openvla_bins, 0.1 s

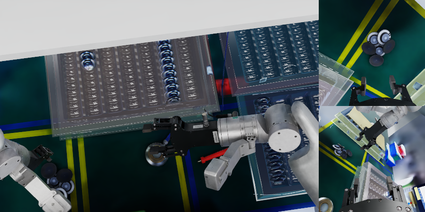R -11 69 826, -97 12 22, -22 -79 -57, 54. L -279 138 908, 2 24 97, -69 70 -16, 47. Camera 1021, 0 -22 -98

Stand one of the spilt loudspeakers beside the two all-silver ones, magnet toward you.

128 128 128 128 128 128 190 129 130 129 128 130 132 169
